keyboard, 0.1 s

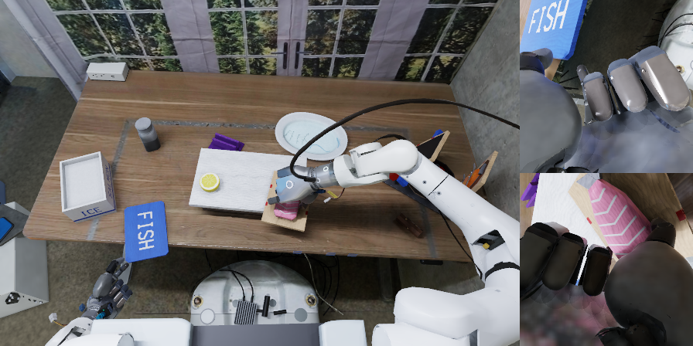R 94 857 411, 4 95 31, 97 4 -24, 64, tips -64 -123 238, -65 -202 237, -25 -143 134, -4 -144 128, 9 -151 122. L -382 981 260, 53 9 84, -3 100 -9, 35, tips -83 137 223, -82 180 224, -40 140 131, -21 144 128, -4 149 121. Camera 986, 1 86 50, 100 -1 0

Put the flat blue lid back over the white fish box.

R> f1 x1 L> d2 f1 w4 z2
